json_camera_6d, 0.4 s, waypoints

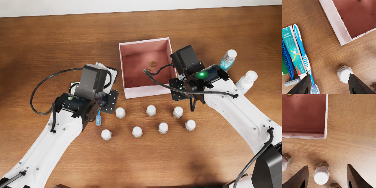R 138 -17 833, -2 7 100, 98 -18 3, 43. L -107 4 816, 17 -11 98, 95 28 -13, 43. Camera 894, -2 -37 -93
{"right": {"position": [0.138, -0.017, 0.833], "rotation": [-0.181, -0.981, 0.069, 0.983, -0.179, 0.033], "gripper": 0.043}, "left": {"position": [-0.107, 0.004, 0.816], "rotation": [0.260, -0.953, -0.157, 0.951, 0.281, -0.132], "gripper": 0.043}}

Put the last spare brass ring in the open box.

{"right": {"position": [0.144, -0.016, 0.818], "rotation": [-0.163, -0.986, 0.030, 0.986, -0.162, 0.039], "gripper": 0.044}, "left": {"position": [-0.107, 0.004, 0.816], "rotation": [0.260, -0.953, -0.157, 0.951, 0.281, -0.131], "gripper": 0.044}}
